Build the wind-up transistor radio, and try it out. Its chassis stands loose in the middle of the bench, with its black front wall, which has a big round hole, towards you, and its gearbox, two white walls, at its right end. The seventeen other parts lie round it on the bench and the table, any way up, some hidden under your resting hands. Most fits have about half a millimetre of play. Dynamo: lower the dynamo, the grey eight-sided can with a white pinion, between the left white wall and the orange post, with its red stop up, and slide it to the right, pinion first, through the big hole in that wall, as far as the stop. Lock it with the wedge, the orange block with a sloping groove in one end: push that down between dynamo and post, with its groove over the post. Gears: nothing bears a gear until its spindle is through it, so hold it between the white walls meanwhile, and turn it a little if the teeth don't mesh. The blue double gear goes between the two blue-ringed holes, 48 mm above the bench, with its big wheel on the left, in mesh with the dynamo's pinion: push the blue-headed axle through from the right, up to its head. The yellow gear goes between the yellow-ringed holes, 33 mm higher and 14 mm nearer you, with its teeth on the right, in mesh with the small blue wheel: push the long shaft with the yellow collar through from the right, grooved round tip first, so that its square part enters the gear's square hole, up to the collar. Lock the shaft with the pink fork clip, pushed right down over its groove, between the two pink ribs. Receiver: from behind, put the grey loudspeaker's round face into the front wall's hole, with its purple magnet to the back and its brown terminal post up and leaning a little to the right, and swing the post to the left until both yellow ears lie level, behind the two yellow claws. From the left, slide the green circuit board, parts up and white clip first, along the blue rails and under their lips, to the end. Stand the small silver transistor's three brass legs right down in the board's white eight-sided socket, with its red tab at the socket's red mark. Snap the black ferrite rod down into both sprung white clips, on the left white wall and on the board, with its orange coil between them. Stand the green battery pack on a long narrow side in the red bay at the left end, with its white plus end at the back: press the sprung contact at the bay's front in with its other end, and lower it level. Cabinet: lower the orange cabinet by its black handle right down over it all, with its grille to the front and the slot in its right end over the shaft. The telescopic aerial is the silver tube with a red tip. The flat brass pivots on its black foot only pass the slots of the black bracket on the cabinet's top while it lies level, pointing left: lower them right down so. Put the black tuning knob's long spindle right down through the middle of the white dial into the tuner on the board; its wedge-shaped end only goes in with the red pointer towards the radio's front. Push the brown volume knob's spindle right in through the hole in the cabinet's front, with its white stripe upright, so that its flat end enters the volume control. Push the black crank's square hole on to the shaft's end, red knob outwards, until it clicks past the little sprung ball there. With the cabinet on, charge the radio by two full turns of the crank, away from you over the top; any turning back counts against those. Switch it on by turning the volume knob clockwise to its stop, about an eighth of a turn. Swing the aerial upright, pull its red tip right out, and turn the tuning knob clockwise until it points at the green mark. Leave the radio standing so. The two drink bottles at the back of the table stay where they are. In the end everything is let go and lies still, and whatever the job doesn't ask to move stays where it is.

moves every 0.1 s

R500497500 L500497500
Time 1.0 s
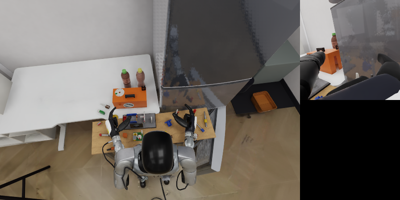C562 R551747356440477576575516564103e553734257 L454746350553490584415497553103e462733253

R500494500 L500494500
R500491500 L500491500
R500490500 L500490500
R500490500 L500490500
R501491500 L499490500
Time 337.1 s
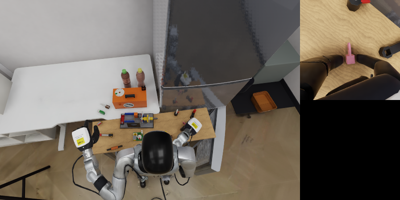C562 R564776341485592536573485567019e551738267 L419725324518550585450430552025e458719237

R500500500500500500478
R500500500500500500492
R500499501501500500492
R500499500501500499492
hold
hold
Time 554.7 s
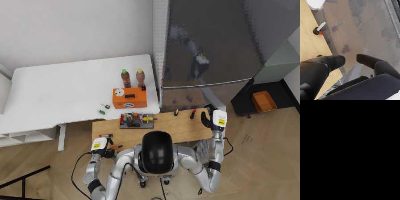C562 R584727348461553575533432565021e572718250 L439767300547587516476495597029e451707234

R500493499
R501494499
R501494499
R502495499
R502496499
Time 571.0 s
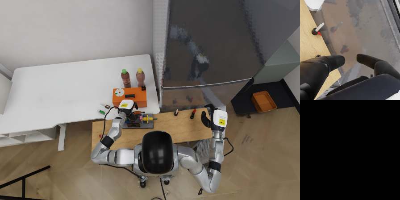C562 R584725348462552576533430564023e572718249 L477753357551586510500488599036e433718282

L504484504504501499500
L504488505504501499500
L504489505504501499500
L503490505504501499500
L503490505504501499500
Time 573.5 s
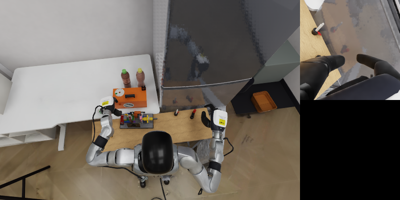C562 R584725348462552576533430564023e572718249 L445744362538588530460486591065e430713279

L452502504498481503500
L451502503498480503500
L456503502498483503500
L456504500498481503500
L454506498497479502500
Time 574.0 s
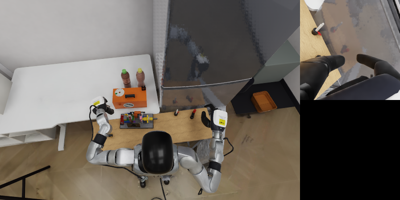C562 R584725348462552576533430564023e572718249 L430745364528589537439486578065e430712282

L462505497498483502500
L463507495497482502500
L462508495497480502500
L459511494496475501500
L460514491495474501500
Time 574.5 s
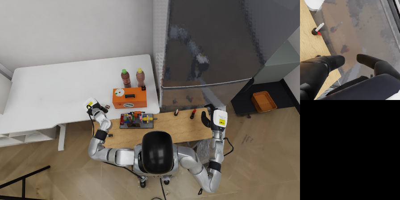C562 R584725348462552576533430564023e572718249 L417747365518589541420489559065e432713288

L465520492494475501500
L470525494494477501500
L478521494495484502500
L484518496496492504500
L489514499497497505500
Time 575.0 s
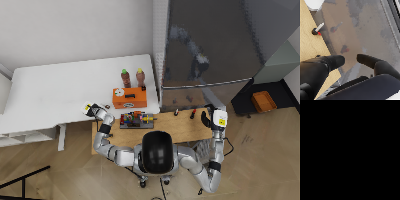C562 R584725348462552576533430564023e572718249 L411755364511591540408493539065e436716295

L494514502498500504500
L494511502499500504500
L494508502499500504500
L494508501499500503500
L496508498498500502500
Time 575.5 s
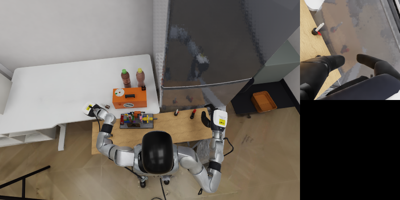C562 R584725348462552576533430564023e572718249 L411759366510591540408493539065e438718296

L499507498498500501500
L501508496498500500500
L499507495
L497503496
L498501498
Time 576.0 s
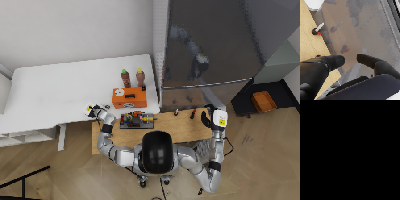C562 R584725348462552576533430564023e572718249 L411761365511591539408495539065e439719296

L498501499
L497501498
L497501498
L497501498
L497500499
L497500499
L498500499
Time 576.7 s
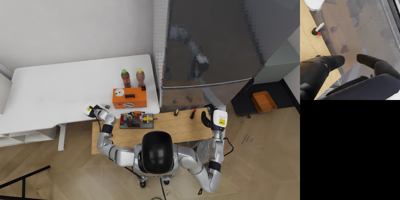C562 R584725348462552576533430564023e572718249 L411762365510592538408493540065e439719296

hold
hold
hold
L500507501
L501512502
L501513503
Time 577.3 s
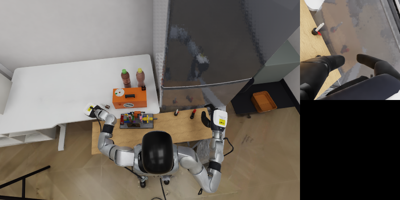C562 R584725348462552576533430564023e572718249 L411764365509592538408493540065e440720296

L501511502
L502511502
L504511503
L504510502
L503509502
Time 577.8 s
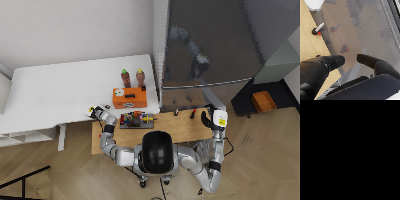C562 R584725348462552576533430564023e572718249 L411768366508592538408492539065e442722297

L502508503
L503508502
L504506502
L504503503
L504503501
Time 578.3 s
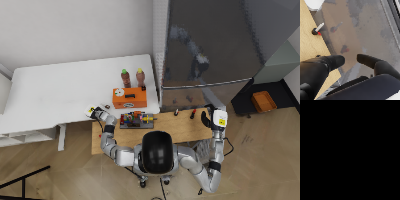C562 R584725348462552576533430564023e572718249 L410770366508592538408492539065e442722297

L505502501
L505501502
L505501502
L504501502
L503500502
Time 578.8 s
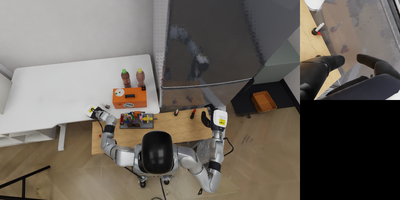C562 R584725348462552576533430564023e572718249 L411770366509592538408493539065e442722297

L502500501
hold
hold
hold
hold
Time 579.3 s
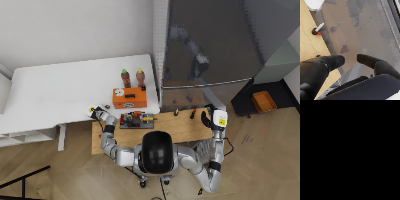C562 R584725348462552576533430564023e572718249 L411770366510592538408493539065e443722297

L500500500499500500460
L500500500499500500460
L500501500499500500460
L499502499499499500460
L499501499500499500460
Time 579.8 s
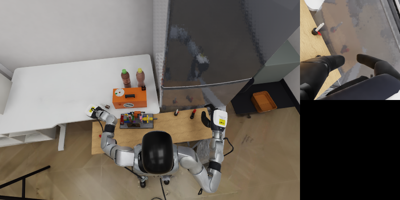C562 R584725348462552576533430564023e572718249 L411770366510592538408493539051e443722298

L500500500500500500460
hold
hold
L500496499
L499492499
L499489499
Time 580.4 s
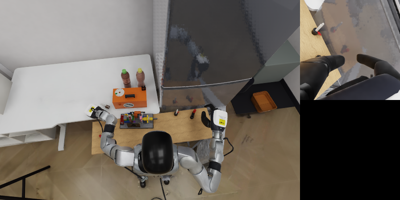C562 R584725348462552576533430564023e572718249 L411769366510592538408494539051e442722297

L498488499
L498487499
L497486499501501501490
L494483497501506502490
L490480495502510502490
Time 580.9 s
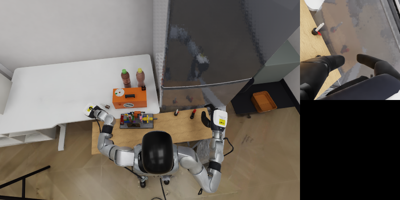C562 R584725348462552576533430564023e572718249 L409764364510592537410493543051e439719294

L490478493503515502490
L494479493504519501490
L500480493505522501490
L506479495506523500490
L514479496507523500490
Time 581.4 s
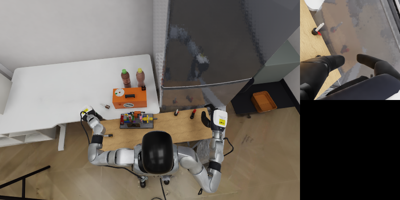C562 R584725348462552576533430564023e572718249 L407761356519593533426491566051e431715280

L518478496508523500490
L526480497508523500490
L531480498508522500490
L537481499508521501490
L539483499508520501490
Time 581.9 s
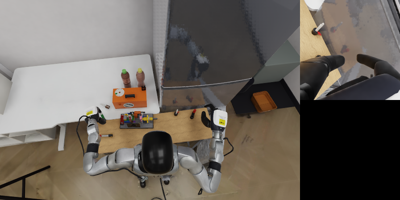C562 R584725348462552576533430564023e572718249 L420758351529591529451487586051e429711268

L530485500507515500490
L529487501506513500490
L531489501505513501490
L533491499505513501490
L535495499504514501490
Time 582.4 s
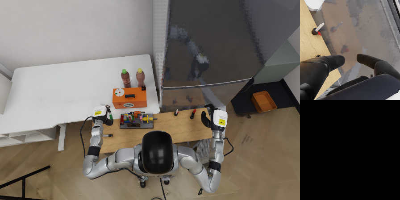C562 R584725348462552576533430564023e572718249 L434757350534590527472483594051e430710265

L533498499504513500490
L529499500504511500490
L524498500503508500490
L519499501503507500490
L515500502503506499490
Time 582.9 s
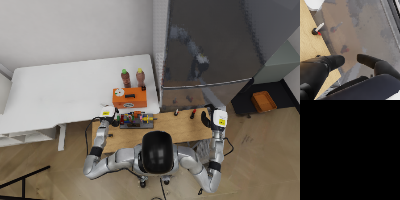C562 R584725348462552576533430564023e572718249 L446758349537590523488480597051e430711265

L511501502503505499490
L507501502502503499490
L503499502
L501500502502501498490
L500501503502502498490
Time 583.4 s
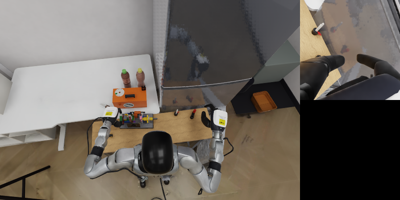C562 R584725348462552576533430564023e572718249 L449760349538590521494479598051e430712266

L501499504503503500490
L502497505503503501490
L501495504
L499495504
L497495503
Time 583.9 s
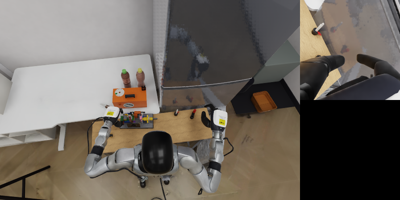C562 R584725348462552576533430564023e572718249 L451761350537590521499478597051e430712267

L497494503
L496494504502498499490
L496494503501498499490
L497495503
L497496502
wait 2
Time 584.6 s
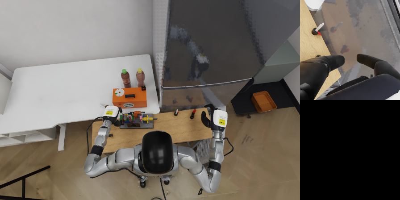C562 R584725348462552576533430564023e572718249 L449760351537590523498476597051e430712267

hold
hold
hold
hold
L501502500501501499490
L502503500502502498490
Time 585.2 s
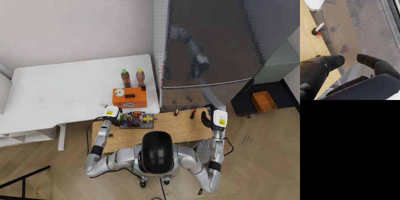C562 R584725348462552576533430564024e572718249 L450760351538590523498476597051e430712267

L501506500502501498490
L500509500
L500508499
L500505500
hold
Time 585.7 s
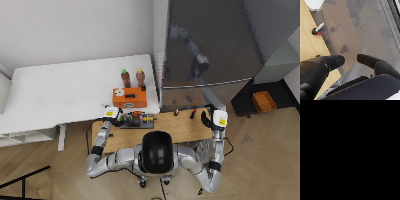C562 R584725348462552576533430564024e572718249 L450762350540589524498475597051e431713267

hold
hold
hold
hold
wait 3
L500503500
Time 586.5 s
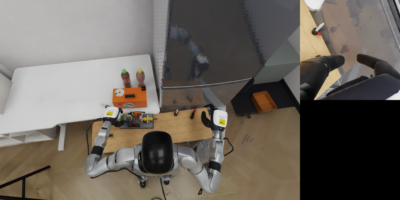C562 R584725348462552576533430564024e572718249 L450762351539589524498475597051e431713267

L500506499
L500507499
L499507499500501501490
L499507500
L499505499
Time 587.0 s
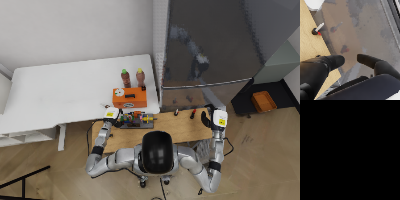C562 R584725348462552576533430564024e572718249 L450765351539589524499475597051e431714267

L500503499
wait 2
L500501497
L500501495
L500501493
L501499493
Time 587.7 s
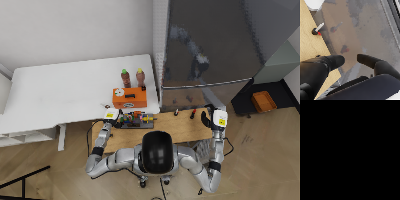C562 R584725348462552576533430564024e572718249 L450765349539589524498474597051e431714266

L501500492
L501500492
L500501493496501500490
L500502495494501500490
L500505497489500500490
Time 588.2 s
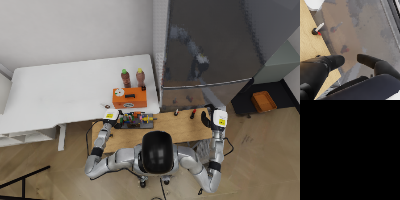C562 R584725348462552576533430564024e572718249 L449765348538589523500475597051e431713265

L500506498486499500490
L500508498486500500490
L501510496487500499490
L501509495491500499490
L501508493494500499490
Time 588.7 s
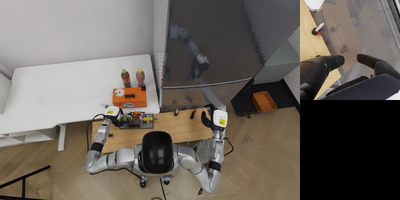C562 R584725348462552576533430564024e572718249 L450765350539591511499488599051e430713271

L500506493496500500490
L499505494497500500490
L499505494497500500490
L499505494497500500490
L499504495
L500504496
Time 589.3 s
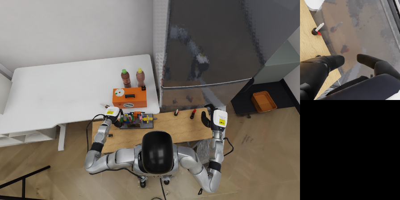C562 R584725348462552576533430564024e572718249 L450766349539592510499490599051e430712271

L500503496
L500503497
L500503497
hold
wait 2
L501500501500499501490
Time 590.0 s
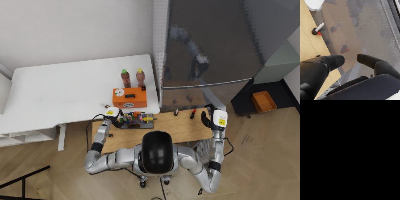C562 R584725348462552576533430564024e572718249 L449766349539592509499491600051e430712271

L501500503500497502490
L500502503500497503490
L500502502
L500499503
L500499502
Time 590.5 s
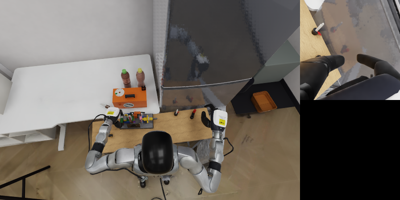C562 R584725348462552576533430564024e572718249 L450767349537592509496492600051e430713271

L500499502
L500499502
L500499502
L500499502
L500499502
L500499502
L500500502
L500500502
L500500502
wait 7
L500500502500499500537
L500499502500499500537
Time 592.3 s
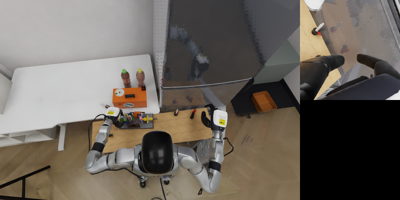C562 R584725348462552576533430564024e572718249 L450768348537593508497493600060e430713271

L500499502500499500530
L499495506503500500508
L498485508504500500505
L498477507503500500505
L498472505502499500505
